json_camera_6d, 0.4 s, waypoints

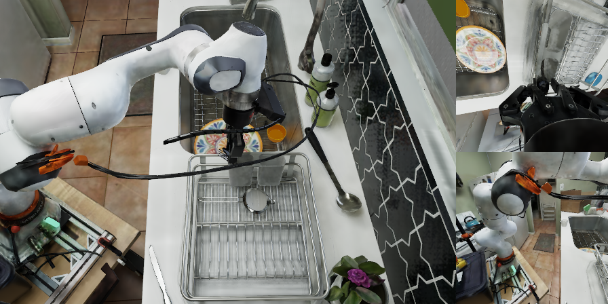R 10 2 940, -11 73 67, 13 68 -72, 44. Camera 965, 0 -51 -86
{"arm": {"position": [0.010, 0.002, 0.940], "rotation": [0.986, -0.012, 0.167, 0.131, 0.681, -0.720], "gripper": 0.044}}

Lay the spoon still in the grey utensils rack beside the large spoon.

{"arm": {"position": [0.009, 0.002, 0.943], "rotation": [0.986, -0.012, 0.167, 0.131, 0.682, -0.720], "gripper": 0.039}}
